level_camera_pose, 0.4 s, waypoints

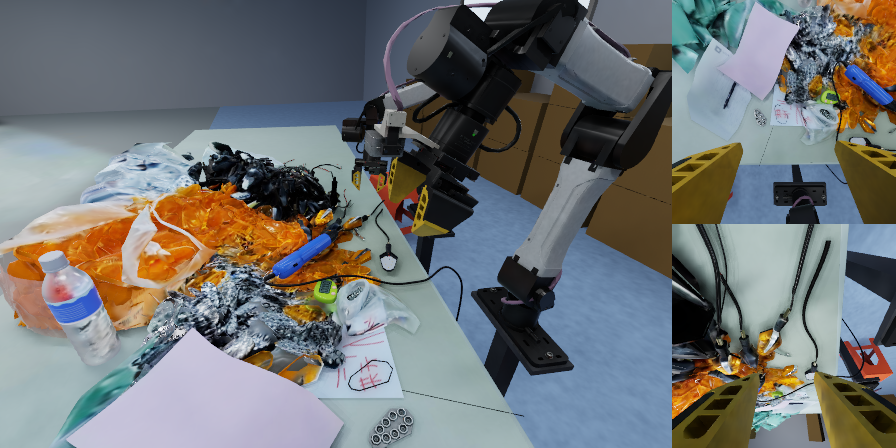R 101 385 928, -10 94 -34, 98 3 -21, 54. L 97 191 383, -47 88 -7, -13 1 99, 94. Camera 503, 0 49 87, 100 1 0
R525596482490594466598503479054 L524548346453588493487501599094

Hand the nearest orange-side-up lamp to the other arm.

R526608483477593470578499437053
